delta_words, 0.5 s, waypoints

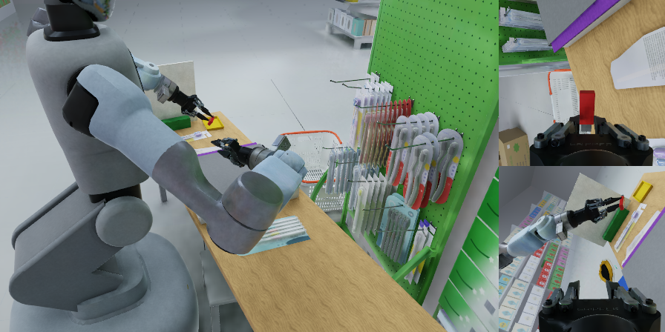R -99 569 991, -68 19 71, 43 89 17, 39. L -161 652 1373, 73 66 17, -67 74 2, 21. Camera 1229, 0 54 84, 100 0 0

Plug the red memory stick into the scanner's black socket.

R left 14 down 3 away 17 tipnear 1 tipleft 3 open 1 L right 4 up 36 near 163 tipaway 2 cw 14 tipright 32 close 21
